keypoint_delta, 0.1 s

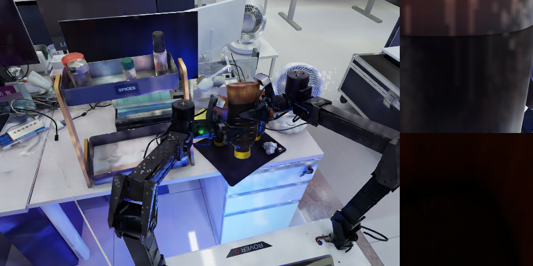R 119 513 632, -97 6 -23, -19 38 90, 59. L 120 556 614, 98 5 19, 19 -39 -90, 56. Camera 867, 0 69 73, 100 0 0

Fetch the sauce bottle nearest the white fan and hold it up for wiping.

R501493498495511526505482465 L499499500492515537508483463
